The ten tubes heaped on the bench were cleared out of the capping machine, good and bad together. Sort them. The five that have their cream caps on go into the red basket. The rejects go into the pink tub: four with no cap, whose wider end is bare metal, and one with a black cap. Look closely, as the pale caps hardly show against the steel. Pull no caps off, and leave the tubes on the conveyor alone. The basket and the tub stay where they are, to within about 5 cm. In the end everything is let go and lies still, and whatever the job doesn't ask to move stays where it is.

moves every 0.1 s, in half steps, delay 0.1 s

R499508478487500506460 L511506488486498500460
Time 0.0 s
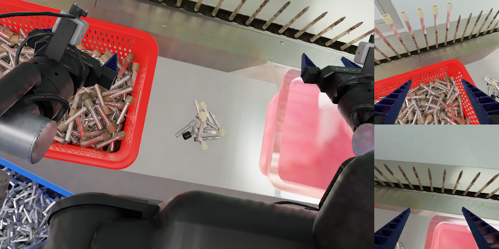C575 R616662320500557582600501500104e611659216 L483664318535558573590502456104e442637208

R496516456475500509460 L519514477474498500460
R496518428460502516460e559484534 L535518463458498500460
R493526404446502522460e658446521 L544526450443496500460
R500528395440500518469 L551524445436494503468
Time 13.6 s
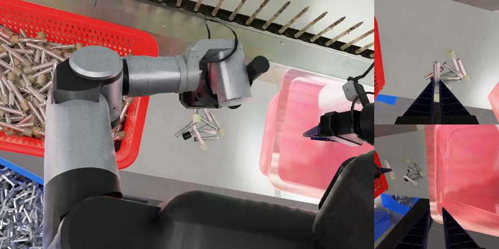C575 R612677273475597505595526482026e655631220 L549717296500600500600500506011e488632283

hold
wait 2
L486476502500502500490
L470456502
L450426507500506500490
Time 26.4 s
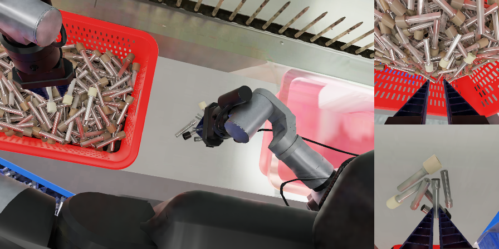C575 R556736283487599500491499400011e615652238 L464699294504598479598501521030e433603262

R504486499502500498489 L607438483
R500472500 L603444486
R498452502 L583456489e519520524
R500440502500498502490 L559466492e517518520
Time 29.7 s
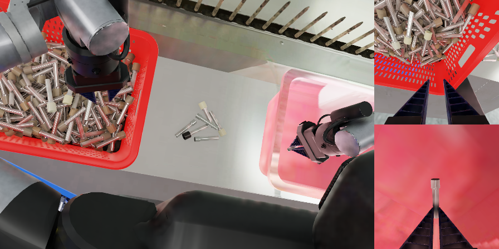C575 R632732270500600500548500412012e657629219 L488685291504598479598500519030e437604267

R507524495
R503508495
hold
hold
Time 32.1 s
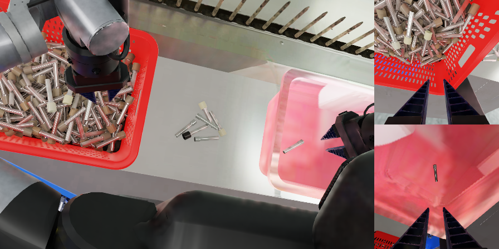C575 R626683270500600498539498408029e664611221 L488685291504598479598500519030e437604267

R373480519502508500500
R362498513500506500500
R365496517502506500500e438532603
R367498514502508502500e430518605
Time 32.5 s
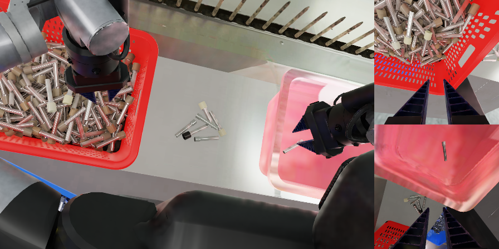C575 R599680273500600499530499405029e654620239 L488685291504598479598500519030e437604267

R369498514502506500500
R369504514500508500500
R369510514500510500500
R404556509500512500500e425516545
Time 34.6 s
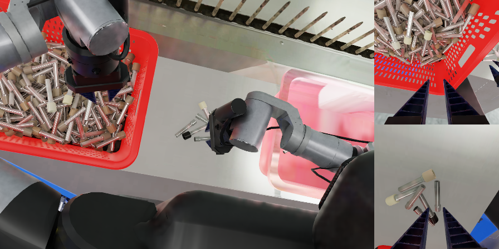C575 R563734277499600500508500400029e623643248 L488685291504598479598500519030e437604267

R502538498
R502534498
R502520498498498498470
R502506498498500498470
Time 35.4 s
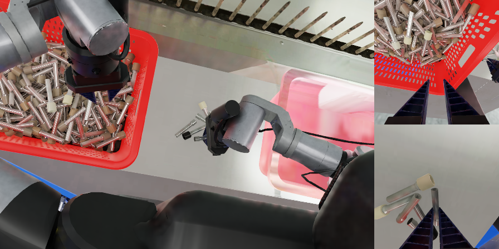C575 R563740277500600499508499400012e620645247 L488685291504598479598500519030e437604267

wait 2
R500484500
R500470500
R498450502
R498438502
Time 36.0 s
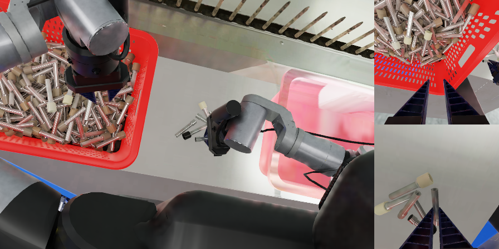C575 R564736276501600499508499400012e621644247 L488685291504598479598500519030e437604267

R495422505
R495410505
R497424506e513490504
R497442506e506494503
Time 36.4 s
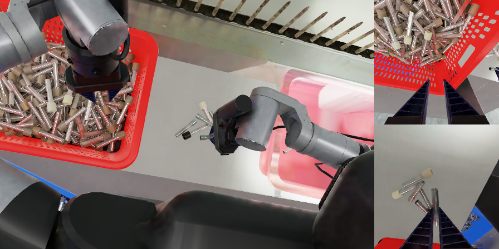C575 R564721276501600499508499400012e625641250 L488685291504598479598500519030e437604267

R496472501
R498490502
hold
hold
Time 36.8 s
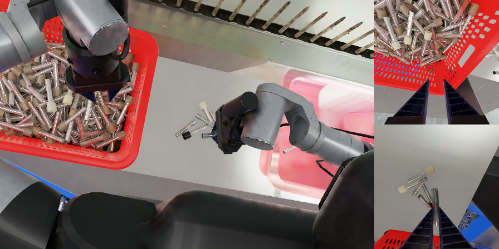C575 R563715277500600499508499400012e628639250 L488685291504598479598500519030e437604268

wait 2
R516478500500494500490
R532458496500486500490
R554428495502478502490 L528502498500498498500
R569408490502470502490 L556502494502494498500
R586404492502466500490 L591504489505492495500
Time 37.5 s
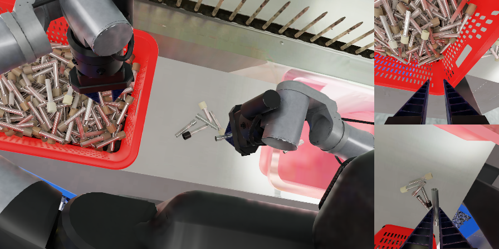C575 R572705275500600499520499402012e635633249 L492685290505598480598500521030e439606269

R593408489502466500490e589408486 L617506488507492495500
R611428487502466500490e597404458 L633514486507492493500
R621448485502464502490 L635522485505490493500
R624490479500468500490 L631538484505488493500
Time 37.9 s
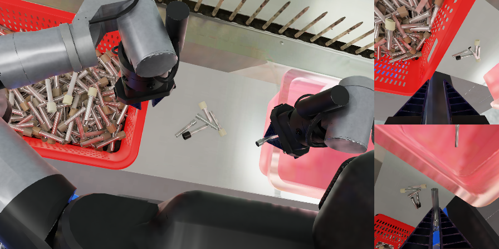C575 R598687271500600499549499413012e655615241 L520689288511598486595494530030e452617277

R624524479502472500490 L625552487507488493500
R612562475500478500490 L617570484505488493500
R602588478498482498490 L609580485505488493500
R588608478496486499490 L603588486503488495500
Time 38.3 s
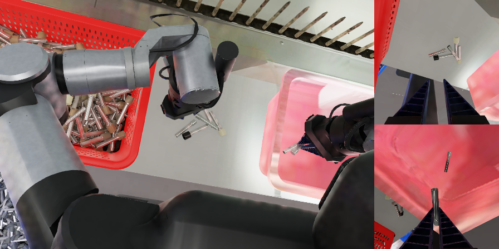C575 R620697268500600501566501425012e665608226 L546702286517598493591487538030e470630279

R580618481498490498490 L601594486503486495500
R572622480498490500490e490554471 L597592487503486494500e582562465
R570620480498490500490e485560476 L591590485503488494500e581556459
R561602486498494498490 L569572488501490496500
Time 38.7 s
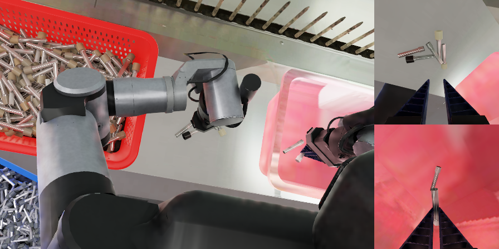C575 R635722265499600500573501431012e664614220 L568720284523597498587480546030e486641275

R553584487498494498490 L549554491500492498500
R537562489 L522528499
R527546490500498498490 L504510497
R511524494 L496504501
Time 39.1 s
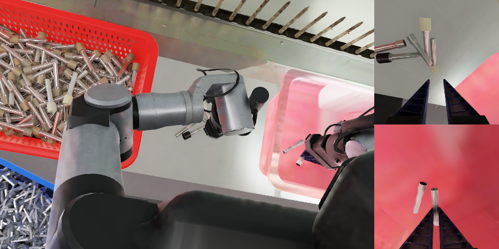C575 R643734264500600500575500434012e662621219 L575726283524597499585479549030e494645271

R505508495 L498504500
L498504500
hold
hold
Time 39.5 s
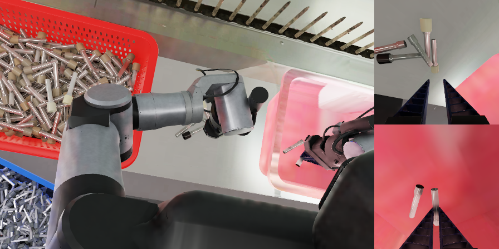C575 R644736263501600500575500434012e661622219 L574727283524597499585480549030e493645272

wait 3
R500500498498500500519 L492478499
R500500498498500500519 L486454498
R498500500500500500514 L496486499502498500500
L508526499
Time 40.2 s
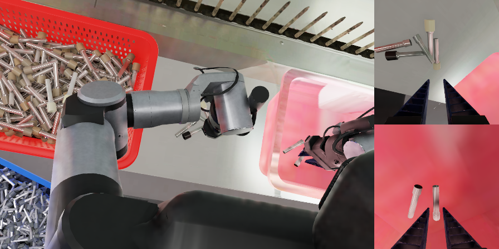C575 R644736263501600499575499434029e661622219 L573723283524597500584479549030e492645272

R498480500 L511562494
R500462500 L516576500
R500434502 L510562499
R499416504 L504540499
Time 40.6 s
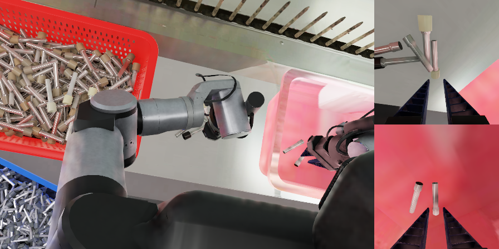C575 R644731262501600499575499434029e663618218 L576734282524597500584479549030e496647269

R493394507 L506530501
R485382508 L508528499
R465384513 L504516499498498500471
R448390515 L500504498498498500471
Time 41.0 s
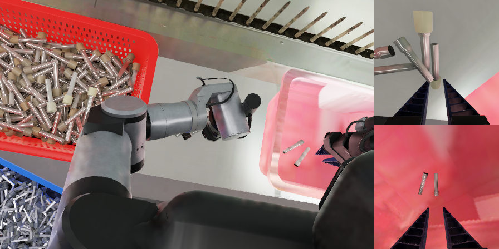C575 R641706263501600499575498434029e667604217 L577741282524597500584480550020e500647268

R432402517e501480510 L500498500500500500482e500490514
R430414520e498498518 L500498500500500500482e500488516
R440436516 L499484504502502500482
R456452514 L500468500
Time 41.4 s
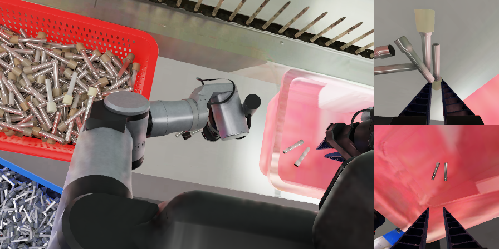C575 R628689266501600499575499434029e668600220 L577740282524597500584479550020e499646269

R477474507 L500448500
R493490505 L498434502500502502490
L480422505504520512490
L463416507507536519490
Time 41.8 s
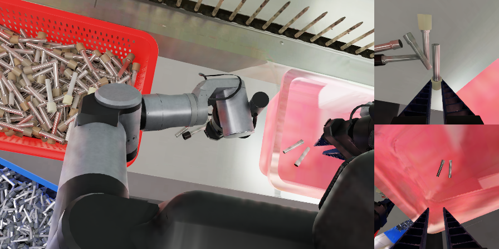C575 R626686266501600499576499434029e667600222 L575730282521598499586482548020e497644273

L463430509508536517490
L467452507506530513490
L480478501501516508490
L494494501
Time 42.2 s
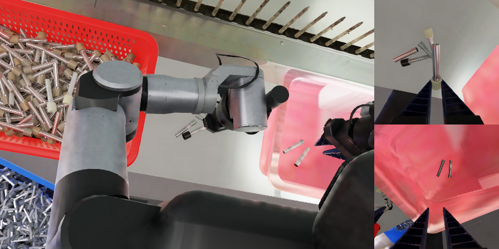C575 R626686266501600499576499434029e667600222 L568717284511599500596490527020e496637279

hold
hold
hold
hold
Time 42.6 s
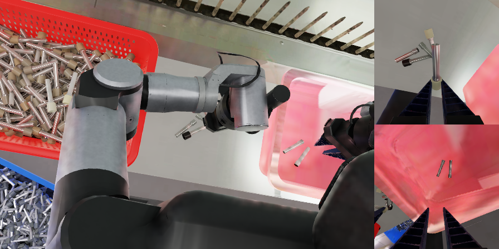C575 R626686266501600500576499434029e667600222 L568717283510599500596490525020e496636280

hold
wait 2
L480484503500502502490
L460470505500504502490
L435448511502508502490
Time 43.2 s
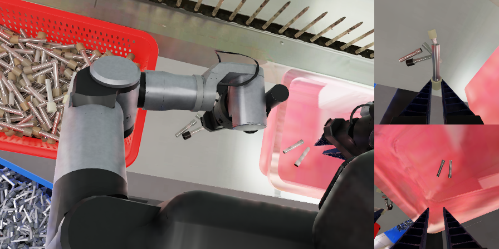C575 R626686266501600500576499434029e667600222 L563714284509600499597492525020e491634282

L415432510502510502490
L405422511502512502490
L402420509500514502490
L397426512502514502490
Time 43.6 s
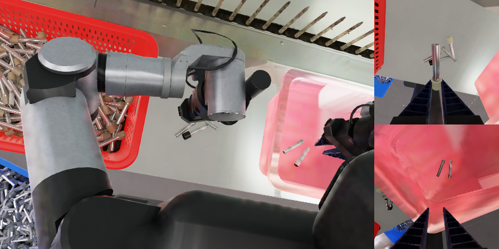C575 R626686266501600500576499434029e667600222 L543699286506600499598494517020e474625284

L391432513502514502490
R473502506500504500488 L383448512500514502490
R445502514500506500488 L379460515502512502490
R406504523500508502494 L377484513502510502490
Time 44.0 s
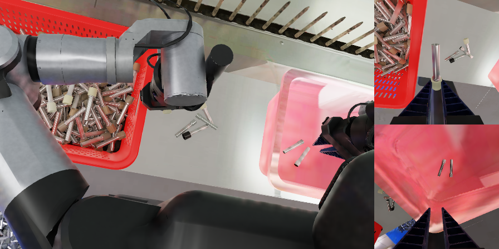C575 R620686268501600499573499432018e664605227 L519688290505600500600495506020e453613279

R383506530500512502500 L375502513500512502490
R367520532500512502500 L372520511499510504490e424462430
R369532534500516500500 L375530513501508504490e438466430
R375556529500516500500 L377544513500508502490
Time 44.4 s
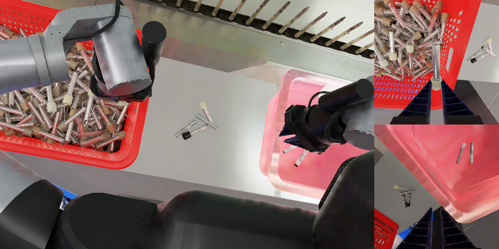C575 R597688274500600500566500425018e654618241 L496690292504600500600496498020e437604268

R385574528500516500500 L377550513501506504490
R402596520498516498500e411554543 L376556511499506504490
R414608520498516498500e413550528 L376558509499506504490
R426612516498516498500 L376558511499504504490
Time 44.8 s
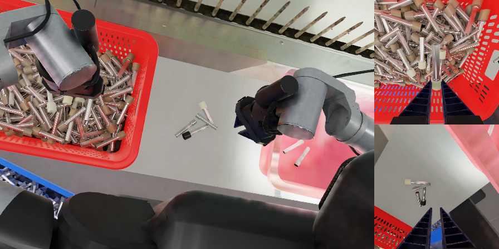C575 R574705280499600500556501417018e635631253 L471700296502600500599498490020e430598258

R427612514498516498500 L378558511499506504490
R447590509498512498500 L398548508
R462568505498508498500 L418540505500502502490
R484536504 L442530504e498524488
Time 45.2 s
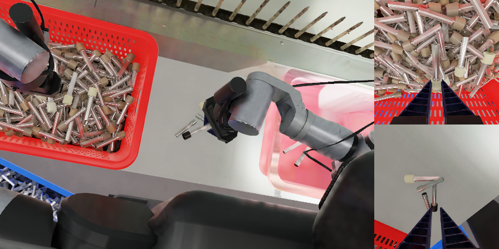C575 R559725284500600500547500412018e619639254 L447711298500600501599500485019e428599254

R498514498 L456522502498502502490e499524490
R502504500 L480510501
L494504501
hold
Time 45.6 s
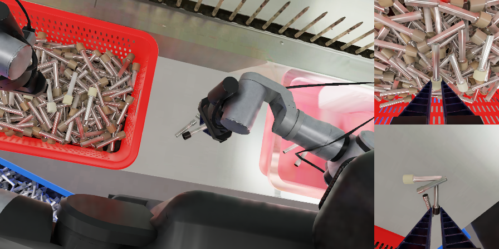C575 R559727284500600499547499412018e616641254 L441714299499600500599501484020e428601253

hold
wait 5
R500526500500504500500 L500500500500500500515
R498550500500506500500 L500500500500500500515
R501552496 L500500500500500500512
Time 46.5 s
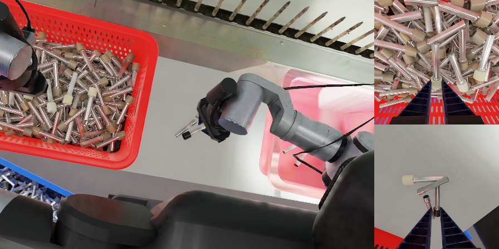C575 R558732284500600500545500411018e615642253 L441714299499600500599500484031e428601253

R502544498
R502536500 L504480499
R504532499 L506462499
R502516500500502500482 L526442498
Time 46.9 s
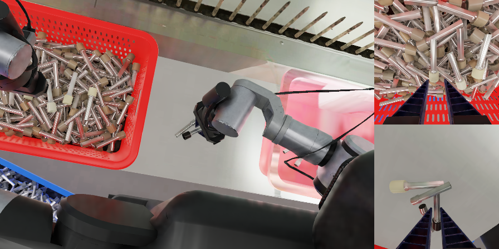C575 R558740284500600499545500411018e612644252 L442710298500600500599500484033e428599253

R502504498500502500482 L549432491
R500500500500500500489 L585436488
R500500500500500500489 L607446485
R500484500500500500489 L617450484
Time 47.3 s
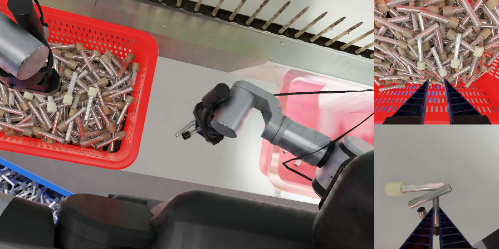C575 R558740284500600499544500410011e612644252 L457698295499600499599501486033e428593254

R500468500 L619452484
R500446502 L613454484
R501430504500498500490 L607456487
R518416502502480502490 L584466493e520544530
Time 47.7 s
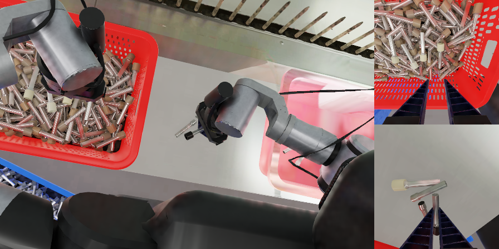C575 R559733283501600499544499410011e615642253 L477690292499600499599501485033e430596259

R536410497502464502490 L564474495e519540524
R538428497500466500490 L532486498
R526446498500472502490 L510496501
R514472500502484502490
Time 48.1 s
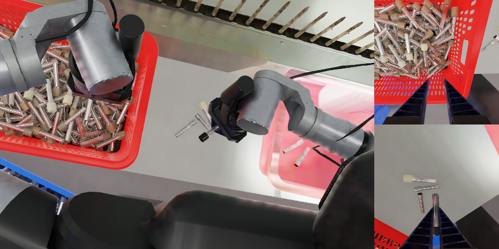C575 R566718282501600499563499422011e624636255 L488686291500600500599500484033e433602263

R503488504
R498496502
hold
hold
